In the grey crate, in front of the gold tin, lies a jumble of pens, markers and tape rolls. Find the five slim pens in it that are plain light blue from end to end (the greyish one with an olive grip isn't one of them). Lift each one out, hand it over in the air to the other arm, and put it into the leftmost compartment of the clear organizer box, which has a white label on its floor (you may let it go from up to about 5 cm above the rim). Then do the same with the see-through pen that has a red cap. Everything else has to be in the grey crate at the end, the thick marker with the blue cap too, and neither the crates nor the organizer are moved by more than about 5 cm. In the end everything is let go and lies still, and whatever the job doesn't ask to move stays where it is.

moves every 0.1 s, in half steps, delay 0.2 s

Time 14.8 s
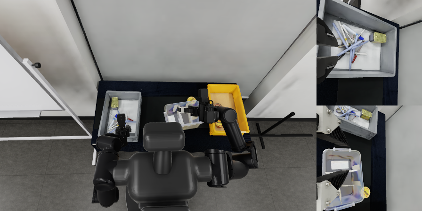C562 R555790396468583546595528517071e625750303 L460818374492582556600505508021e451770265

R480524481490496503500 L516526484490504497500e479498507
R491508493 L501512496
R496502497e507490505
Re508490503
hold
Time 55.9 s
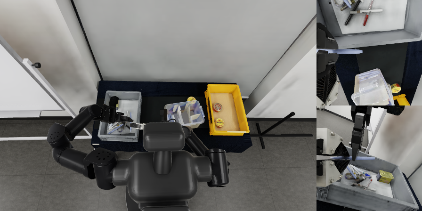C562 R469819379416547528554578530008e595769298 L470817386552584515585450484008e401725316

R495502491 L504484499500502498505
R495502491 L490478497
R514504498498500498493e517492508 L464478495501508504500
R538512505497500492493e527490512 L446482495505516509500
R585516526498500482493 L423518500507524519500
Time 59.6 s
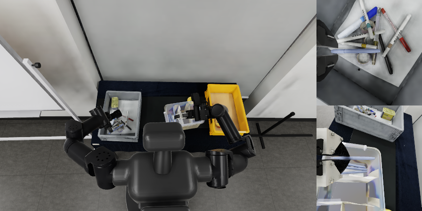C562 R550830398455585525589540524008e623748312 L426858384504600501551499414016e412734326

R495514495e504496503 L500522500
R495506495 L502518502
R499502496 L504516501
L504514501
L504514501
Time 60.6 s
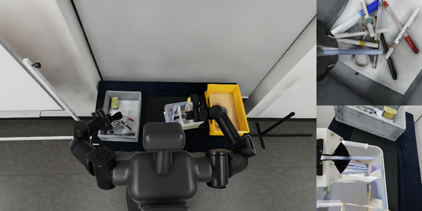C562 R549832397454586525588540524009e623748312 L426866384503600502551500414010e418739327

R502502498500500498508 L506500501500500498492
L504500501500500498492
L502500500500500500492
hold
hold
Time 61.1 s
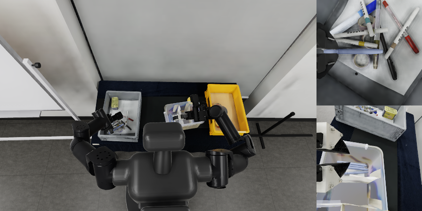C562 R549833397455586525589539525025e623748312 L426866384503600502551500414008e418739327

R498490500 L502492500
R498478500 L502486500
R492450501 L499466504
R491430505 L497450506
R470428498503500508511 L499430508
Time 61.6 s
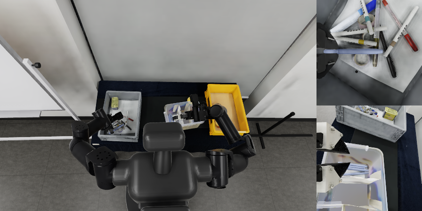C562 R548830396455586524589539525025e623748312 L427864383503600501551499414008e416737327

R454438486502498512511 L501420506
R440464470500496514509 L509414505502496498492
R432480465500496518500 L518412502504492497492
R425490460499496520500 L539426497511476495492
R427492460499496520500 L556442489515460494492
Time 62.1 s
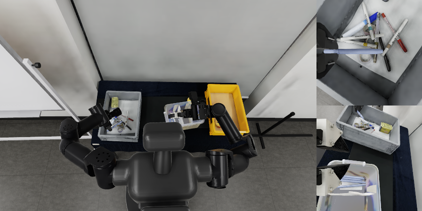C562 R536815392446580524583548527035e623748310 L428844383503600502554500416008e407729322

R425490460499496520500 L569460479515456492492
R426490462500496518500 L565470479515454492492e492538453
R425490460499496520500 L565476479515454492492e497544451
R425490460501496520500 L566478477515454492492
R427492460499496520500 L566478477515454492492
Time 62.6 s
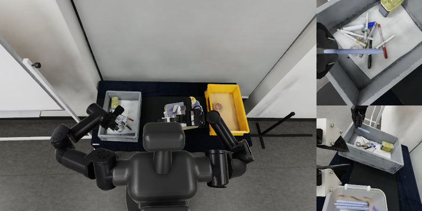C562 R519813383433571522574561529035e620754305 L441835379504599516581506442008e402730314

R425490460499496520500 L562478476515454492492
R426490462500496518500 L562480474513454492492
R427490458500496518500 L562480472513456492492
R438492465500496516500 L556484475511464491492
R448496469498496514500 L549486478509472493492
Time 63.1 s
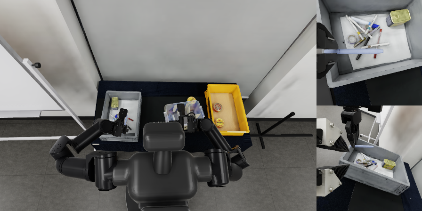C562 R500810374421558520561572532035e615760298 L457829374499595532598507483008e402738303

R466496481499498508500 L530490488506480497492
R480498487499500506500 L521494491504488497492
R490500497 L506496499
R494500497 L504498501
hold
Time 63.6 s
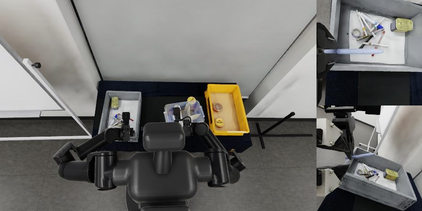C562 R491809369416551518554578533035e612763295 L466826370496593537600503504008e404743298

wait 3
R493500509 L501496504499502496492
R488502516500502500500 L503496504495506491493
R471500536502506502500 L501490510493510481492
R459502553504510503500 L502486514490514472492
R450502560504510503500 L495484520488514470493
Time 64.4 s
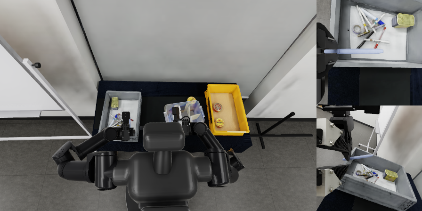C562 R488809371416550519554578532035e609764296 L468826370504594534600496500008e403741298

R447504561503508504500 L497484520486514468493
R453506550501506504500 L495484522486514468493
R459510535502504502500 L497482522488516468493
R463512521 L497484520490514472493
R466514514 L500488518489510476493
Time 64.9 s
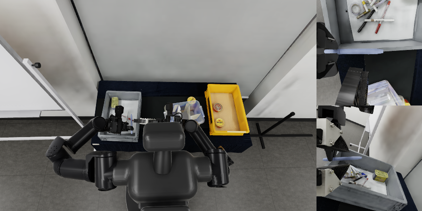C562 R476811385416547527554579530035e597767302 L471821373540590518591462486008e400735303

R470514510 L498492514492506483493
R474512511 L496496512495504491493
R483508508
R489504505
R496504503500500500464
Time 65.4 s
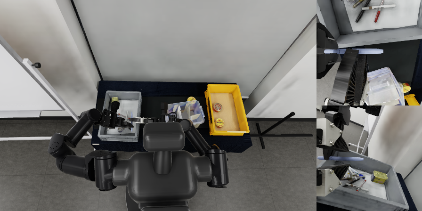C562 R469814388416547527554579530035e592768305 L471819376553584510585449484008e402734308

R496502501500500500464e513494512
R498500502500500500472e515492510
R500500498500500500489
R500498498500500500492
R500496498500500500492
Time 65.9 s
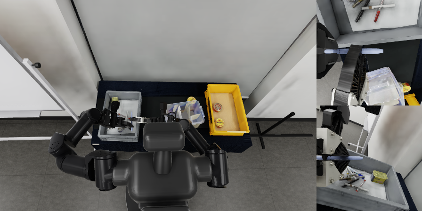C562 R468815389416547528554579530009e592768307 L471819376553584510584449484008e402734308

R500496500500500500492
R498498500
L498500500500500500514
L498498500500500500510
L492488499500500500507
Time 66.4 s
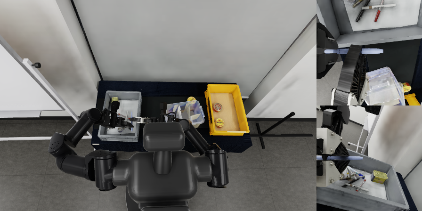C562 R468815388416547528554579530009e593768307 L471819376553584509584449484009e402734308

L486478498
R519502507501500496492 L478480511499488504500
R537502513499500492492e526486514 L474486525499474510500
R579504531500502484492e543478522 L485512536496462514500
R608506541499502478492 L498536542494458515500
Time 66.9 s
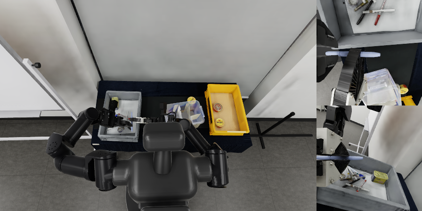C562 R471815389417549527555578529009e595766308 L467816378549586513587452492017e401734307

R627506549499502476492 L509546540494456513500
R630500552499502476492 L505548539494454513500
R634504552500502474492 L505548537492456515500e544558502
R634504552500502474492 L509546540492456515500e555562507
R634504552498504473492 L504546545494452513500
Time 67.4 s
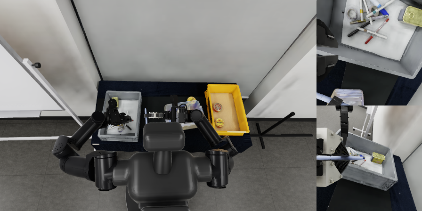C562 R497816397428564526569567528009e606759314 L466826389529593524589465528017e406741307

R634506550498504473492e526464530 L498546544496452514500
R632512540500502474492e525466524 L497550540494454515500
R631518532499502476492 L495554538492454515500
R614524519499504478492 L493554537494454515500
R593526511498504482492 L487554535494456515500
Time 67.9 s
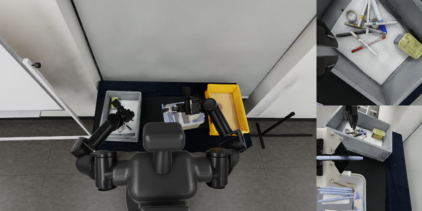C562 R533819407446580525584548526009e614749322 L466839401502597526571481568017e425755313

R558520502498500488492 L487548524494464513500
R540514503497500492492 L485540520496470512500
R518506502 L488528513497478508500
R510504501e516484500 L493518507497486506500
R506504499e514486500 L493506505499494504500
